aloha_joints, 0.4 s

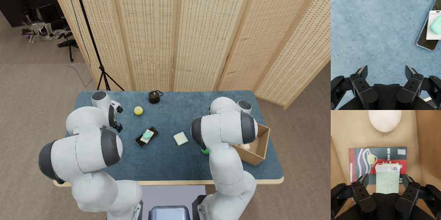R joints -132 -27 121 -142 43 148 37, 434 -394 62, -3 -3 -100, -77 63 0, 71. L joints 6 -4 8 -150 1 145 -5, 419 352 145, -1 0 -100, -46 -89 0, 78. Camera -136 39 1189, 56 -1 -83, 1 -100 2
[0.112, -0.074, 0.132, -2.613, 0.019, 2.534, -0.082, 0.91, -2.308, -0.474, 2.107, -2.479, 0.745, 2.589, 0.650, 0.83]

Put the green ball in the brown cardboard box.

[0.112, -0.074, 0.132, -2.613, 0.019, 2.534, -0.082, 0.91, -1.747, -0.335, 1.504, -2.511, 0.472, 2.412, 0.807, 0.83]
